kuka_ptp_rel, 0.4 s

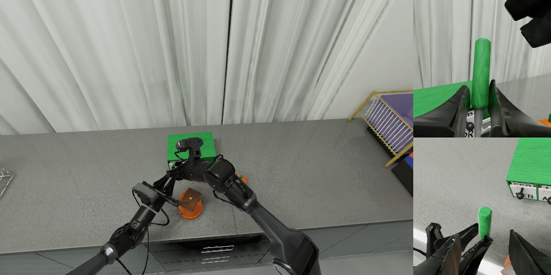R joints 43 95 -111 0 60 33, 335 35 277, 55 53 -64, 37 -84 -38, 41. L joints -32 77 -33 3 -49 -8, 342 73 212, 83 -54 17, -55 -84 0, 14. Camera -50 -27 854, 66 -4 -75, -7 -100 0

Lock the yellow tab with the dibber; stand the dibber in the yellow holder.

R: PTP_REL {A1 0.05, A2 1.18, A3 0.78, A4 -0.62, A5 -2.19, A6 0.45}
R: GRIP(41.9)
L: PTP_REL {A1 0.08, A2 -0.09, A3 -0.02, A4 0.27, A5 0.06, A6 -0.48}
L: GRIP(0.0)
